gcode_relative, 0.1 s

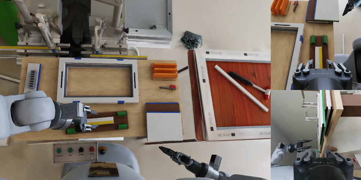R 142 -237 228, 49 87 0, -1 0 -100, 26. L 244 31 279, 6 -50 -86, -99 -11 0, 41. Camera 142 9 1068, 27 -15 -95, 0 -99 16

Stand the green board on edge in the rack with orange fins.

T1 G91 G1 X9.2 Y-1.1 Z-2.0 A-0.3 B0.3 C0.9 S26.0
T2 G91 G1 X0.0 Y0.0 Z0.0 A0.0 B0.0 C0.0 S41.6
